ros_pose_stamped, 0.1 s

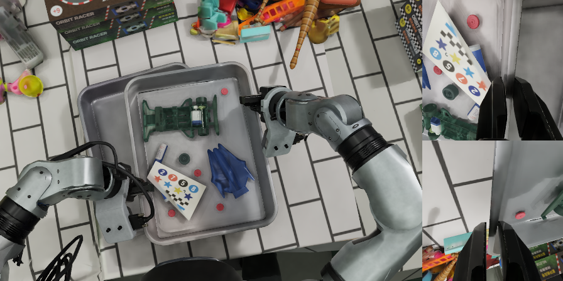R 358 -117 83, 39 30 -87, -9 95 29, 9. L 211 106 87, -8 -29 -95, -8 96 -28, 9. Camera 159 -17 779, 18 -2 -98, -10 -100 0
right_pose: {position: {x: 0.3584, y: -0.1169, z: 0.0832}, orientation: {x: -0.015, y: 0.966, z: 0.153, w: 0.207}}
right_gripper: {position: 0.0087}
left_pose: {position: {x: 0.2112, y: 0.1056, z: 0.0872}, orientation: {x: 0.033, y: -0.988, z: 0.144, w: 0.046}}
left_gripper: {position: 0.0087}

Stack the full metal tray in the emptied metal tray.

right_pose: {position: {x: 0.3660, y: -0.0974, z: 0.0893}, orientation: {x: -0.024, y: 0.964, z: 0.158, w: 0.214}}
right_gripper: {position: 0.0000}
left_pose: {position: {x: 0.2145, y: 0.1205, z: 0.0871}, orientation: {x: 0.045, y: -0.987, z: 0.150, w: 0.041}}
left_gripper: {position: 0.0000}
